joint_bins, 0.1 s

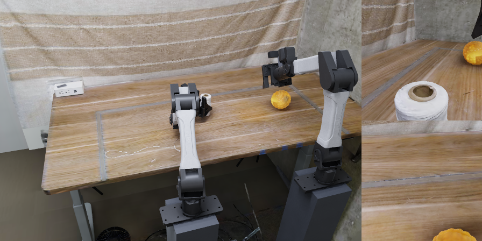R joints -6 102 72 -4 1 0, 490 -298 121, 81 -9 -57, -10 -99 2, 74. L joints -11 143 80 63 53 0, 536 6 36, 44 -90 0, -90 -44 -1, 47. Camera -654 472 832, 79 -23 -57, -28 -96 0

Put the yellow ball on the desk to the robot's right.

128 128 128 128 128 128 255 128 128 128 128 128 128 139
